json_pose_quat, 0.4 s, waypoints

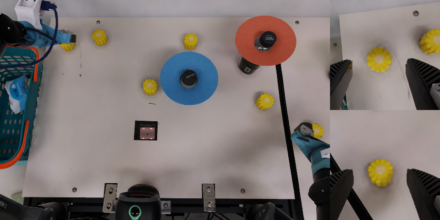R 213 -445 220, 60 -44 -67, -59 -81 0, 69. L 514 306 229, 53 -7 -85, -14 -99 0, 69. Camera 110 -29 841, 27 1 -96, 1 -100 -1
{"right": {"position": [0.213, -0.445, 0.220], "rotation": [0.126, 0.869, -0.285, 0.385], "gripper": 0.069}, "left": {"position": [0.514, 0.306, 0.229], "rotation": [0.019, 0.959, -0.066, 0.276], "gripper": 0.069}}

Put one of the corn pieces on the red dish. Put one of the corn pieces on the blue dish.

{"right": {"position": [0.237, -0.462, 0.167], "rotation": [0.127, 0.868, -0.286, 0.385], "gripper": 0.070}, "left": {"position": [0.535, 0.306, 0.168], "rotation": [0.017, 0.958, -0.065, 0.280], "gripper": 0.070}}
